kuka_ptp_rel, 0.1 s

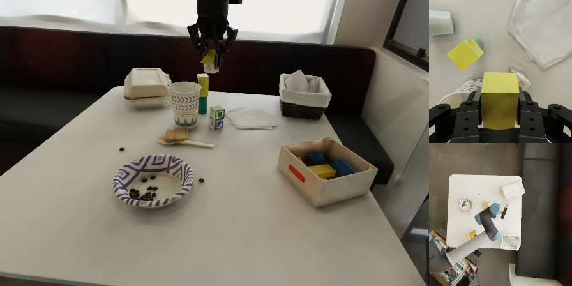R joints -210 -67 90 -113 -90 53, 609 -204 179, -1 0 -100, -99 -11 1, 28. Camera 226 386 355, 45 -72 -52, -84 -54 3

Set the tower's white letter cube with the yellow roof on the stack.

PTP_REL {A1 0.03, A2 -0.15, A3 1.75, A4 -1.54, A5 0.03, A6 5.64}
GRIP(0.0)
